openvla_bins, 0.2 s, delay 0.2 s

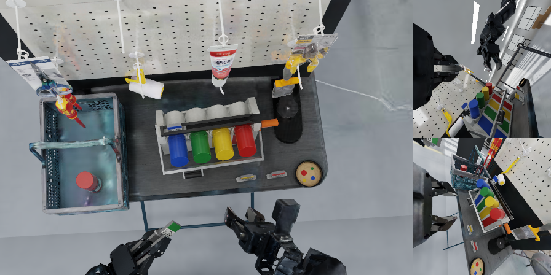R 78 182 1388, -43 -45 78, 86 7 51, 53. L -103 226 1311, 76 -64 -12, -45 -64 63, 14. Camera 1603, 0 -22 -97

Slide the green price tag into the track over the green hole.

117 134 103 112 107 132 129 128 128 128 128 128 128 0
